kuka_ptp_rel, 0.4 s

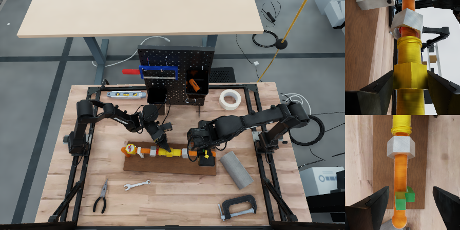R joints 10 91 78 -63 6 12, -44 -129 168, 6 26 -96, 100 -4 5, 54. L joints 16 119 51 52 67 -67, -42 10 114, -79 -61 -13, -17 1 99, 37. Camera -314 -31 1029, 45 2 -89, 0 -100 -3

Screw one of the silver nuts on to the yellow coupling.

R: PTP_REL {A1 3.04, A2 4.49, A3 2.64, A4 1.89, A5 4.35, A6 0.91}
R: GRIP(64.2)
L: PTP_REL {A1 0.01, A2 0.14, A3 0.05, A4 0.08, A5 0.02, A6 0.01}
L: GRIP(19.2)
